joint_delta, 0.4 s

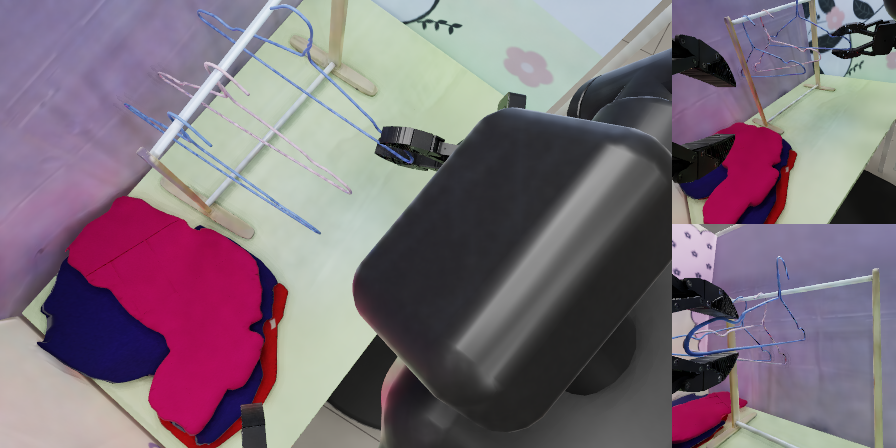R joints 67 -36 10 -129 -100 -13 42, 219 -183 315, 93 36 7, 8 0 -100, 45. L joints 100 18 60 -154 -70 -37 12, 139 245 356, 62 -53 -59, -26 56 -78, 62. Camera 127 76 1012, 11 -16 -98, -82 -58 0

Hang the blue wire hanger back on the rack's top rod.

R407505511531479520456455 L500500500500500500500501
